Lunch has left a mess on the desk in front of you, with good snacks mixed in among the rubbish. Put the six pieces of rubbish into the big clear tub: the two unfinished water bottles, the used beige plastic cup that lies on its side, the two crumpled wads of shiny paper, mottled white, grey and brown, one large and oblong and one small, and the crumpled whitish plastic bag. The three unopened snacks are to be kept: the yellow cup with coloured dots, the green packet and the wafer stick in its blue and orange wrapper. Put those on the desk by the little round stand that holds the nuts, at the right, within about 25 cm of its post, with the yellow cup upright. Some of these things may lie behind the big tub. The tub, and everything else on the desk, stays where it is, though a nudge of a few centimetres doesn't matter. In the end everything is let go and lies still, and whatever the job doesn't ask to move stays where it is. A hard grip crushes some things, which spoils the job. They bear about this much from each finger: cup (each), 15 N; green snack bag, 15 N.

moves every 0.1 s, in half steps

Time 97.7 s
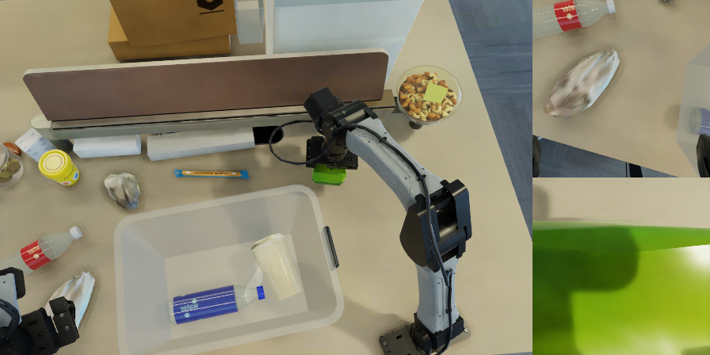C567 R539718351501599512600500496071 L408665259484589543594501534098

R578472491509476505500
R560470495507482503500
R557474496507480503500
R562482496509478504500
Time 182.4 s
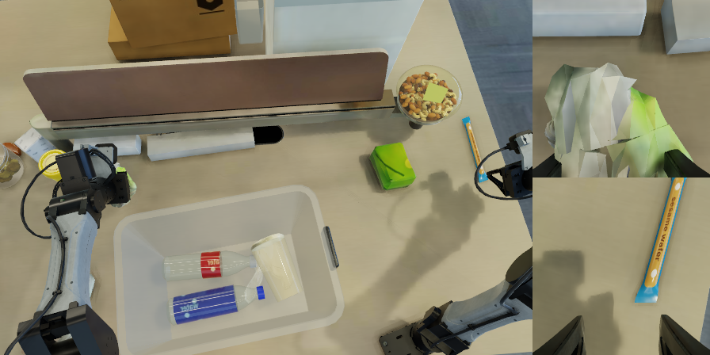C567 R639711343479583552593501536048 L409718340496583556600500507046

L500508500
L500506500
L500506500
L500506500
L500506500
L498482506502500501500
L498458512506500500500
L497418514510500502500
L498392510510498502500
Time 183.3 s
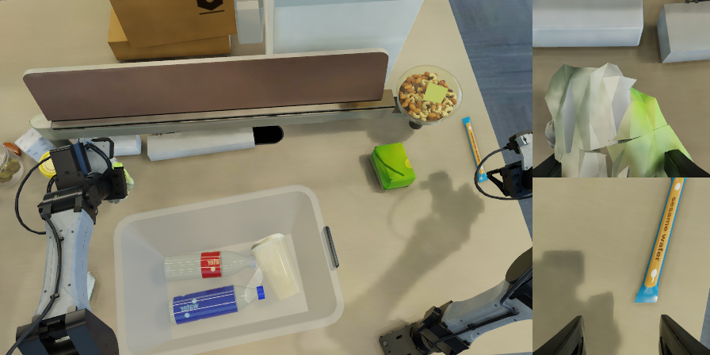C567 R639711343479583552593501536048 L409711341496582557600500507046

L506370496511490500500
L512356485512484496500
L522352466513474494500
L528338461519466495500
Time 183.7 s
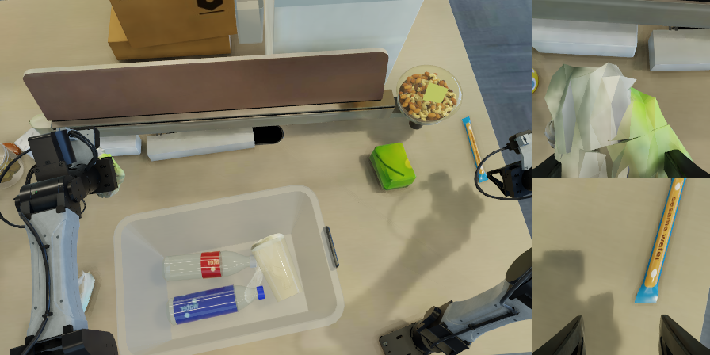C567 R639711343479583552593501536048 L410693337495582558599496514046

L541340449521458495500
L553348441522454493500
L562370427520448493500
L568390419518444492500
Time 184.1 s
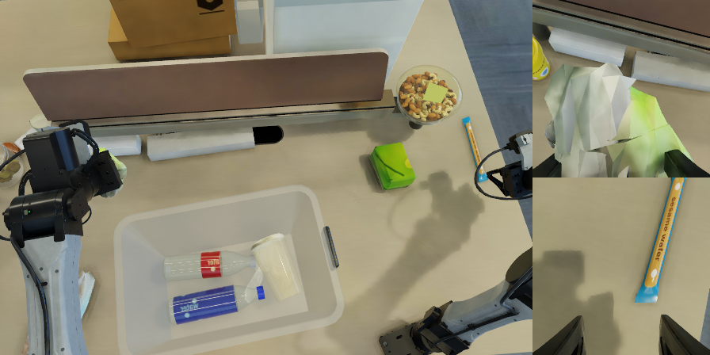C567 R639711343479583552593501536048 L420669328487576564594490532046

L561426418511446494500
L551464423505450493500
L542490430502452494500
L524506449499462497500
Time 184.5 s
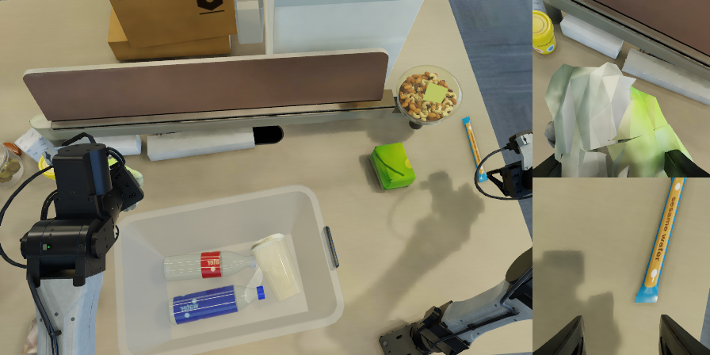C567 R639711343479583552593501536048 L432660316478574564586484548046

L529506447501464498500
L534506440503464499500
L547506428503462499500
L532500444504468500500
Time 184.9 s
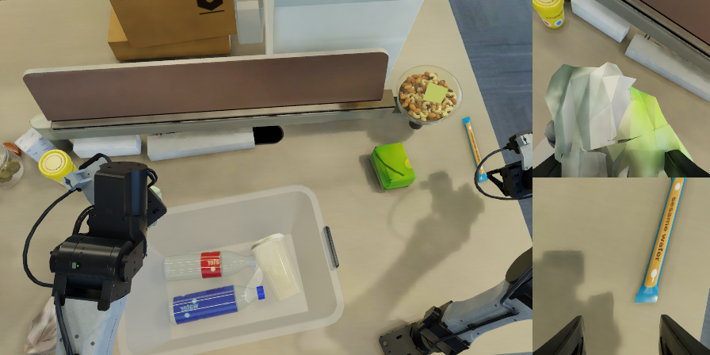C567 R639711343479583552593501536048 L441660307472575560579482559046

L527508446504464500500
L528522442504464501500
L540532434502462501500
L528522449504468501500
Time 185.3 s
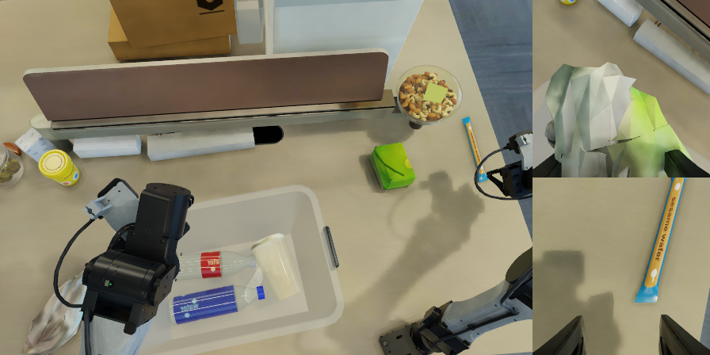C567 R639711343479583552593501536048 L449663298467576556571481568046

L520528454506466502500
L519542451503464503500
L528556444501464503500
L518544458503468503500
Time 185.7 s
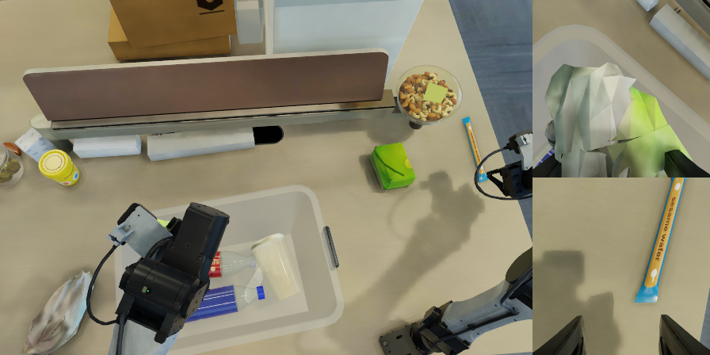C567 R639711343479583552593501536048 L456670291462578549561481577046

L505554470503470503500
L495566479500470504500
L496584481496472505500
L498566489498478506500
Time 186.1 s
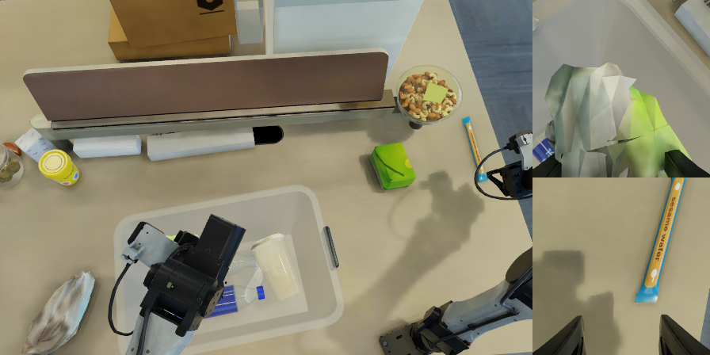C567 R639711343479583552593501536048 L457679287457580542550482585046

L494572498498482506500
L493586508495486507500
L488602508491486507500
L488586504488490508500
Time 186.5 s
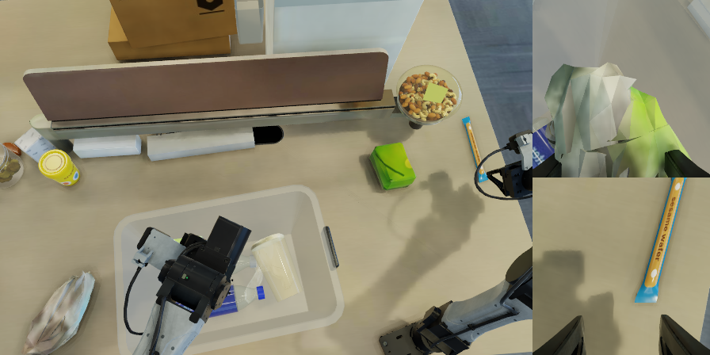C567 R639711343479583552593501536048 L457690288456581540544481588046

L485588501489490506500
L484594502492490505500
L483604500489492506500
L485592494486492508500
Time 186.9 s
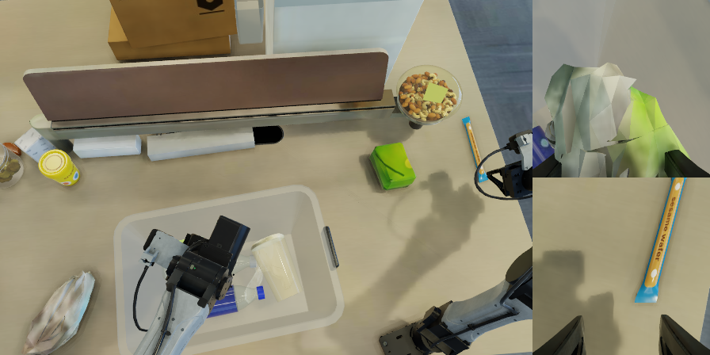C567 R639711343479583552593501536048 L456702290455582537541482590046

L486580492491494507500
L490568494495496507500
L488566491493496506500
L487560489493498508500
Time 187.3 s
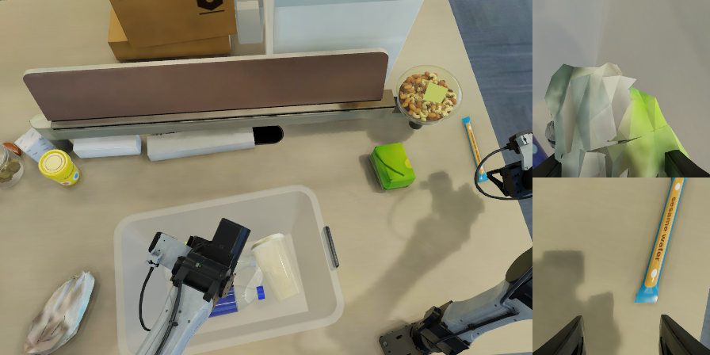C567 R639711343479583552593501536048 L457709291456582536540482590046

L487556489493498508500
L487550489493498508500
L487548489493498508500
L487546489493498508500
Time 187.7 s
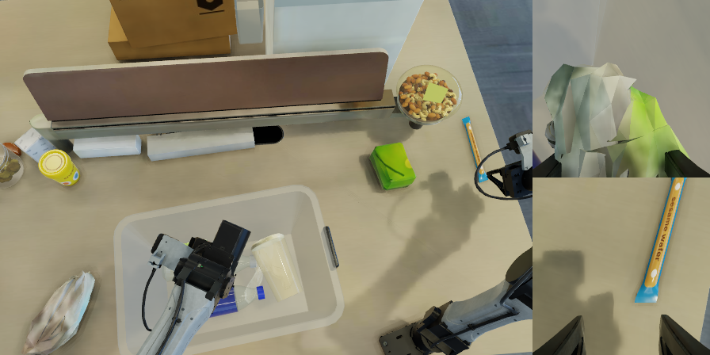C567 R639711343479583552593501536048 L457713292456582537540481590046

L488546487493498508500
L487546489493498508500
L486540486492498510500
L486534486492498510500
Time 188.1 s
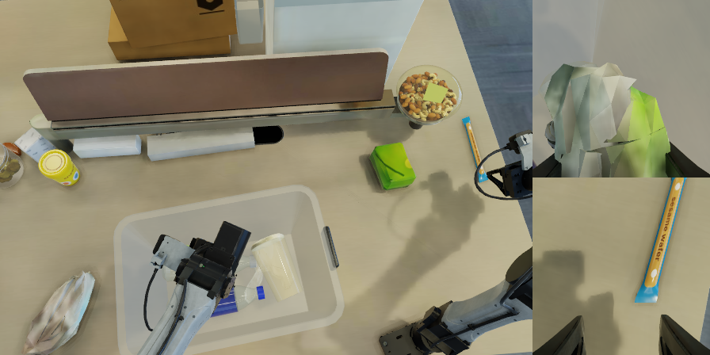C567 R639711343479583552593501536048 L457715292456582537540481590046

L486530486493498508500
L486528486493498508500
L486528486493498508500
L486528486493498508500
L489522489495498509500
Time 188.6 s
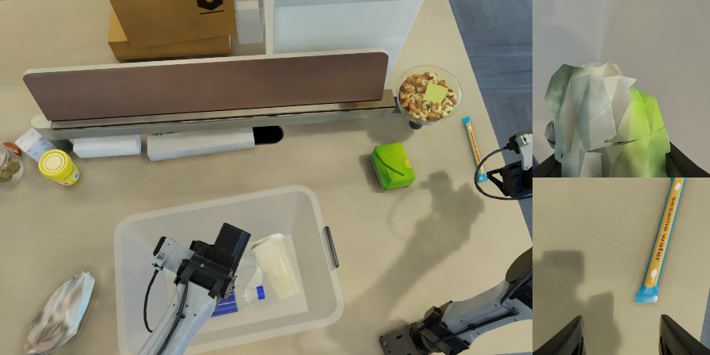C567 R639711343479583552593501536048 L456718290455582534540484590046

L491512495498498506500
L494502500
L496498500
L496498500
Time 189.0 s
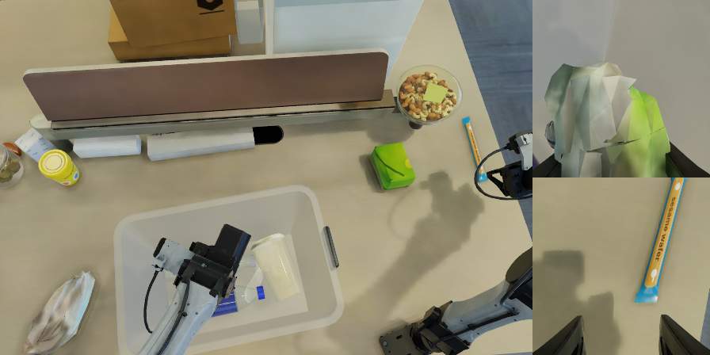C567 R639711343479583552593501536048 L455719290453582533539486591046

L498498499501500503529
L500498500500500500529
L500498500500500500515
hold
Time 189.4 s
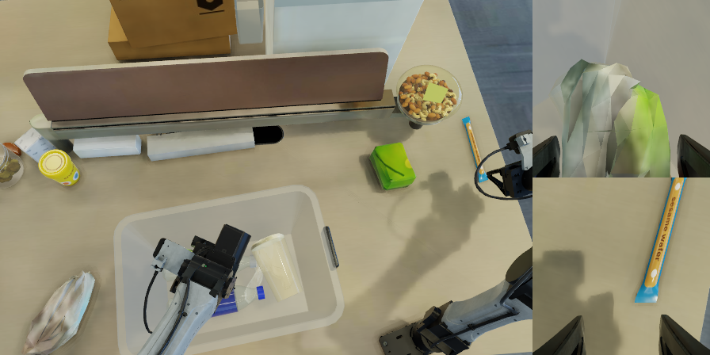C567 R639711343479583552593501536048 L455719290452581533539486591074

hold
hold
L503480503503500499500
L504460506505500498500
L505422508508502497500
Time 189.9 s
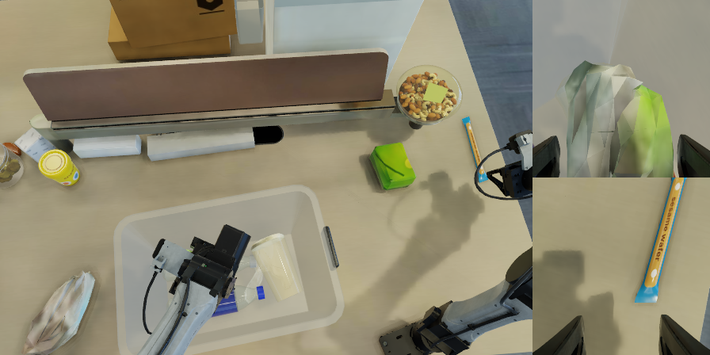C567 R639711343479583552593501536048 L455718289452582531539488591074

L508384514513504494500
L512350513514514492500
L514332509509524493500
L512332502502536494500
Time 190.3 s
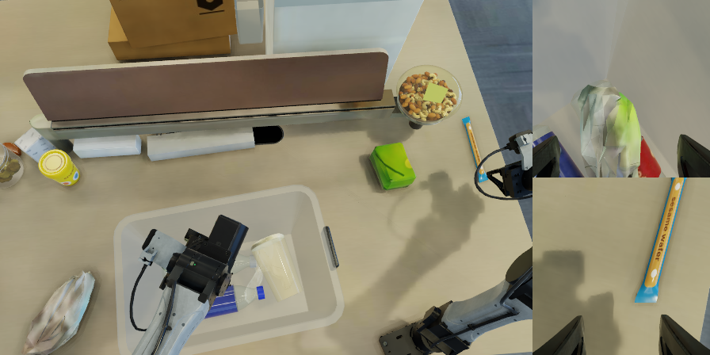C567 R639711343479583552593501536048 L455698289453581534544488589074

L511340498495546496500
L501358492489552496500
L494368489488554498500
L477382481486558497500
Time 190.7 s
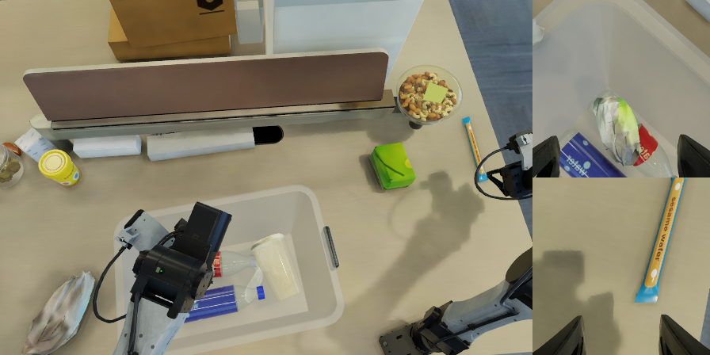C567 R639711343479583552593501536048 L452678288460584537562495579074

L465392474486560497500
L452410469486558497524
L448426467489558496524
L460442470491552496512
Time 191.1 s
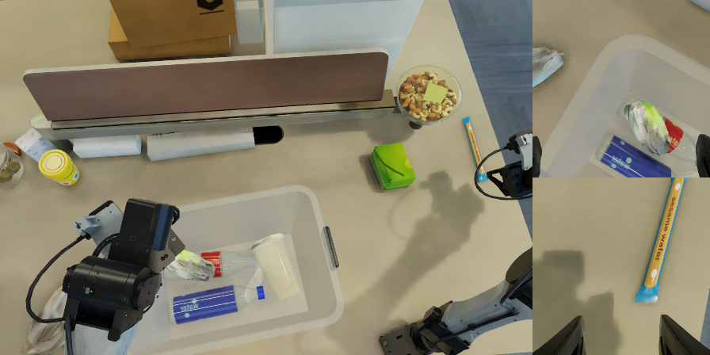C567 R639711343479583552593501536048 L442667285466587536575502566097

L458456469491552495500
L452464469491554495500
L453468471494550493500
L456476470494552493500
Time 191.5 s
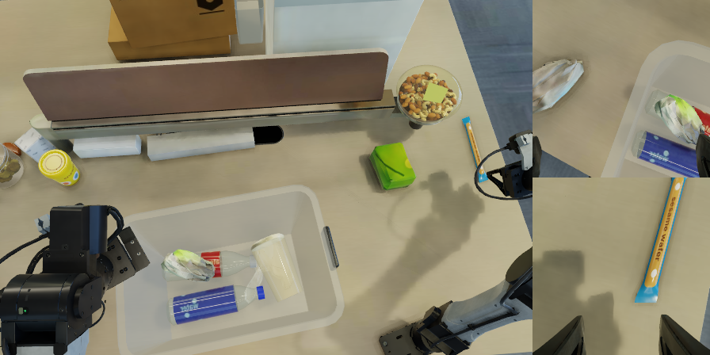C567 R639711343479583552593501536048 L429664281474591534586506550097

L453484471495554492500
L459486473495550492500
L461496474494554493500
L462506477494556493500
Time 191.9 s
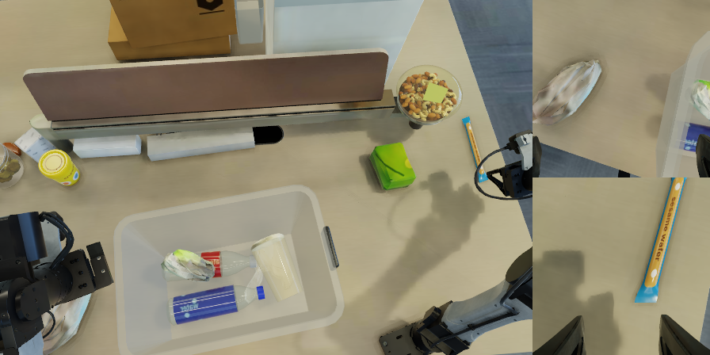C567 R639711343479583552593501536048 L416665276481593531593507535097

L464510482494552493500
L464522482492552493500
L465534486490554492500
L468540490488548491500
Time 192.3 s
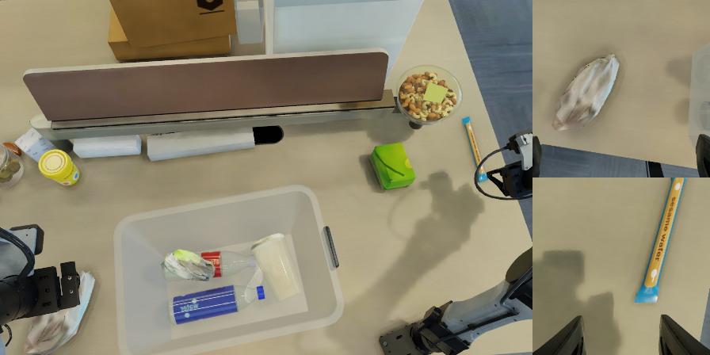C567 R639711343479583552593501536048 L406669272487595527598508517097

L469548492486550491500
L467552492488552491500
L473546492491546490500
L474552494490548492500
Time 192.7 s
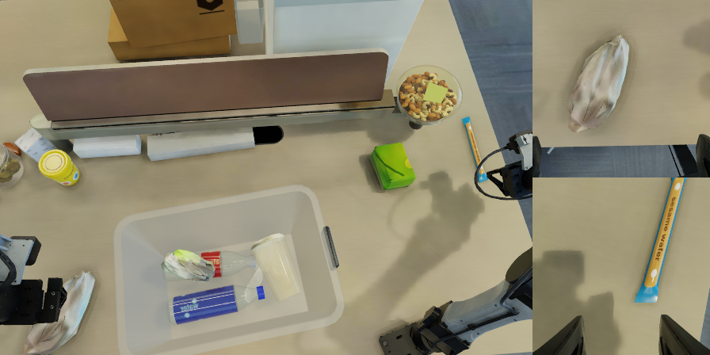C567 R639711343479583552593501536048 L397678269494598519600506499097

L473556498490548492500
L477552500492542493500
L477558498492542493500
L475562497491544495500
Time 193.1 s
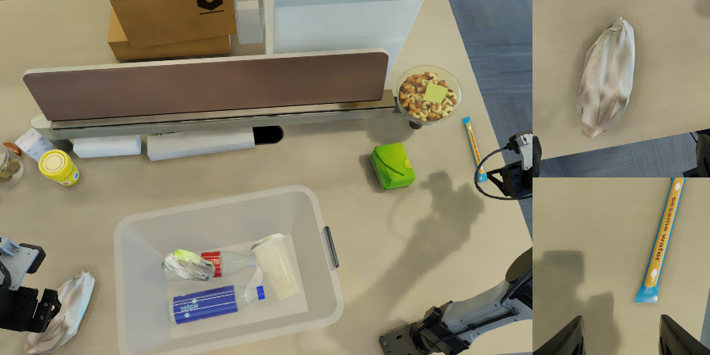C567 R639711343479583552593501536048 L392687267499599511598503481097

L480556497491540495500
L480564497489540496500
L479568494490540498500
L477570493487538499500
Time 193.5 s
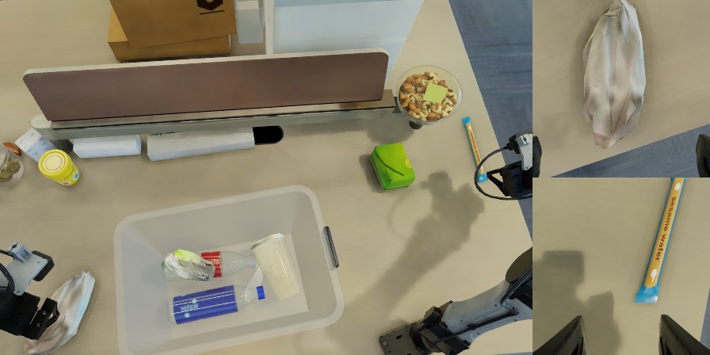C567 R639711343479583552593501536048 L387698266501600504593501464097

L485566494490530498500
L492556499496524499500
L496544500499516497500
L499534502499512497500
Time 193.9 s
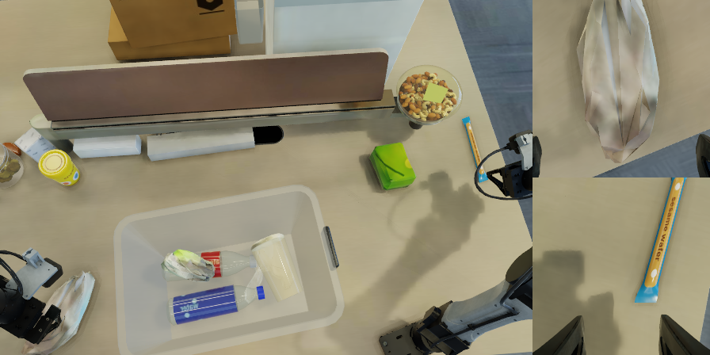C567 R639711343479583552593501536048 L385707265500600500589500455097

L499530502501510498500
L501526503501510496500
L503522503501508496500
L502520505501508496500
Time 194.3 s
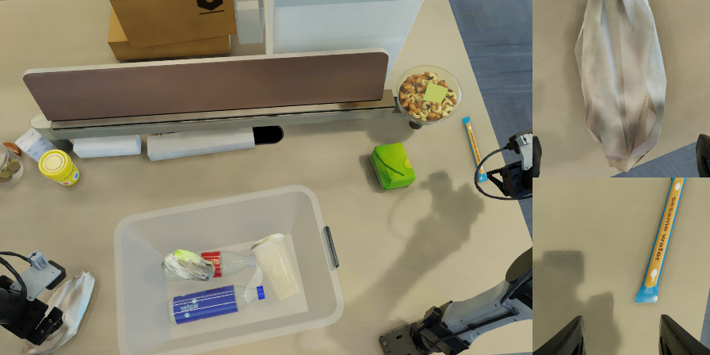C567 R639711343479583552593501536048 L384711265499600499588501453097

L502522505501506496500
L502524505502506494500
L505518504502506494500
L505512504502506494500
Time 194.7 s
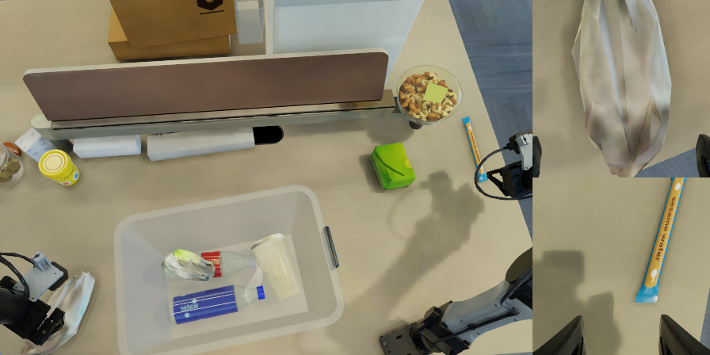C567 R639711343479583552593501536048 L383714265499600498587500451097

L506506507502504494500
L506504507504504495500
L506504507503504497500
L506502507503504497500
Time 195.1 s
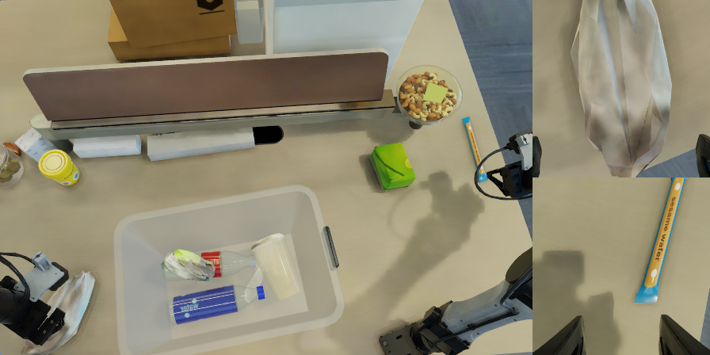C567 R639711343479583552593501536048 L383714265499600498587500451097

L506502507
L506502507
L504502506
L505502504
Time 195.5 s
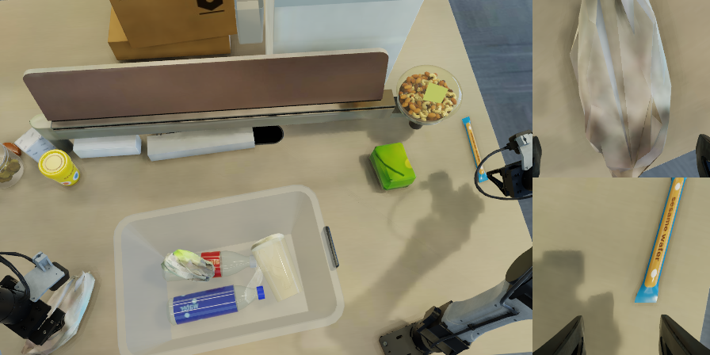C567 R639711343479583552593501536048 L383714265499600499586500450097

L503502503
hold
hold
hold
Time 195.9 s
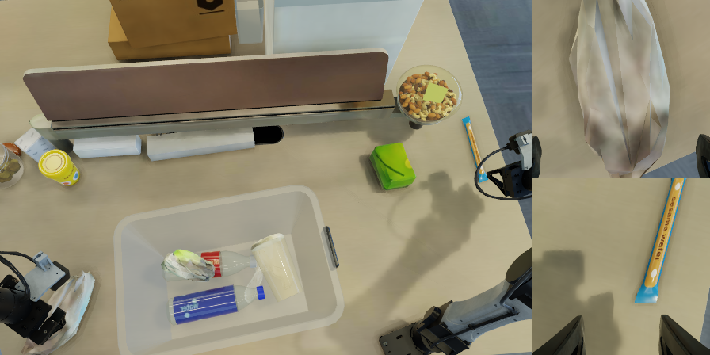C567 R639711343479583552593501536048 L384714265500600499586499450097

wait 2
L508508490499496497500
L517518479497492497500
L513528483499492497500
L502528494503492503500
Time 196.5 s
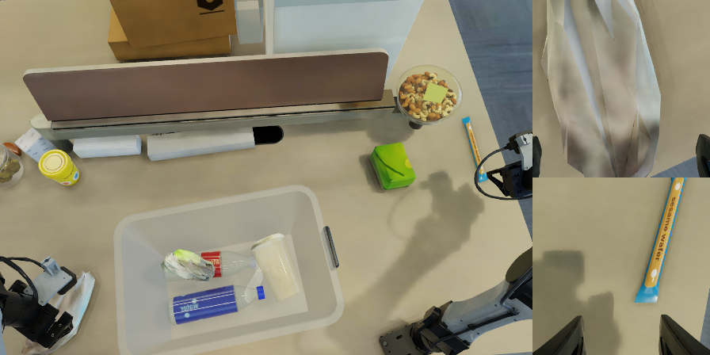C567 R639711343479583552593501536048 L386720263503600497587496450097

L495522502505494504500
L496520500503494503500
L496528500503494503500
L498536499501494503500
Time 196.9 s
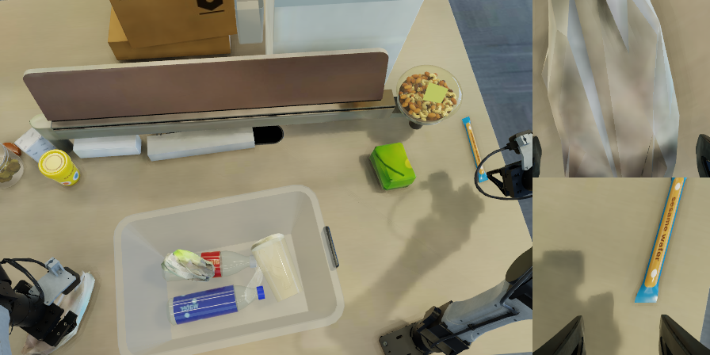C567 R639711343479583552593501536048 L385726264500600500587500451097

L500536494
L500532494
L500526496
L499520497
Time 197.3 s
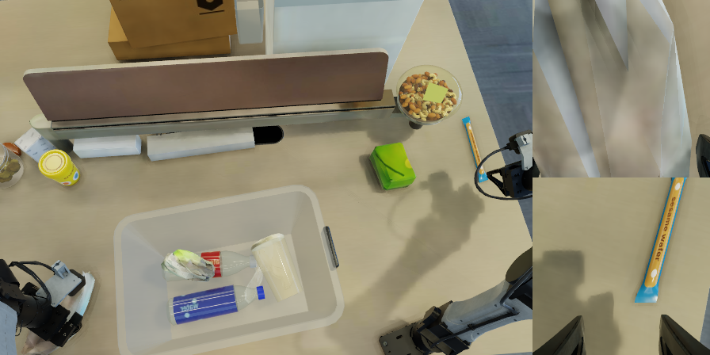C567 R639711343479583552593501536048 L385731264500600500587499451097

L499518497
L497516497
L499516497
L499518497
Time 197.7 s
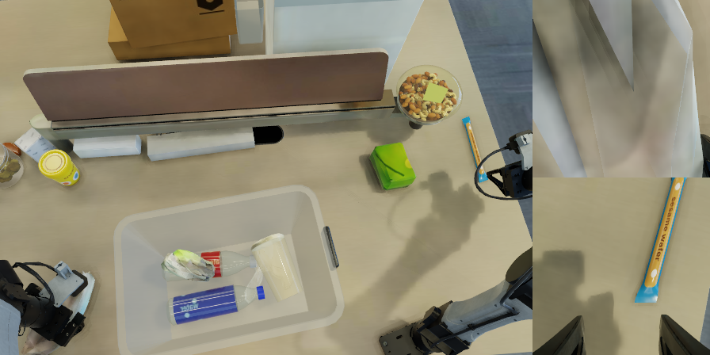C567 R639711343479583552593501536048 L385734264500600500587500451097

L499512497
L499506497
hold
hold
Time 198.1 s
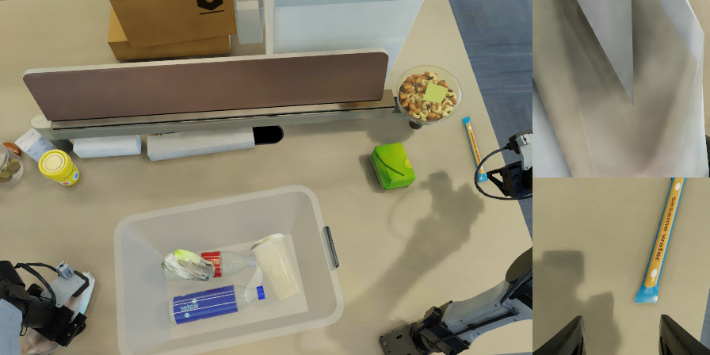C567 R639711343479583552593501536048 L385735264501600499587499451097

hold
hold
hold
hold
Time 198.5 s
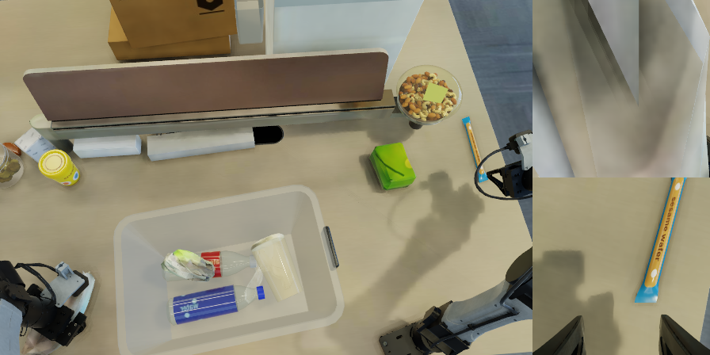C567 R639711343479583552593501536048 L385735264501600499588499453097

hold
hold
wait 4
L499500497500500500494
L499500497500500500494
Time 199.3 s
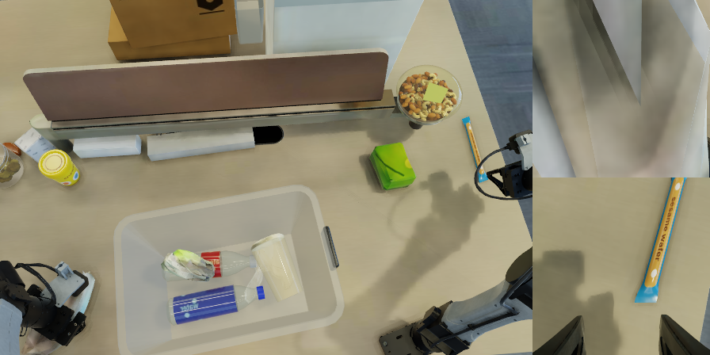C567 R639711343479583552593501536048 L385735264501600499588499453094

L499500497500500500489
L498500499500502500489
L500500500500502500489
L500500500500502500489
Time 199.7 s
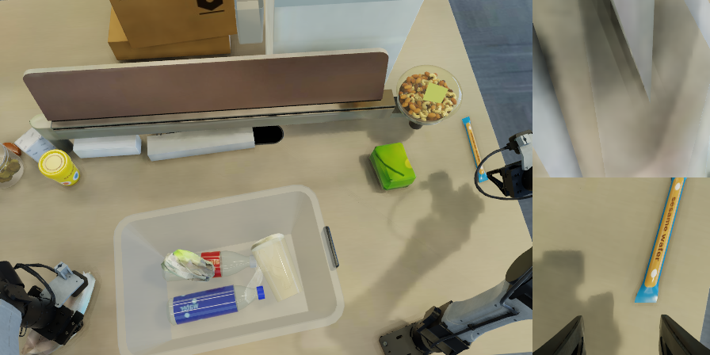C567 R639711343479583552593501536048 L385735264501600499588499453086

L500500500500500500494
L500500500500500500494
L500500500500502500494
L500498500500500500504
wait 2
L496480505501500503500
L490460509505500504500
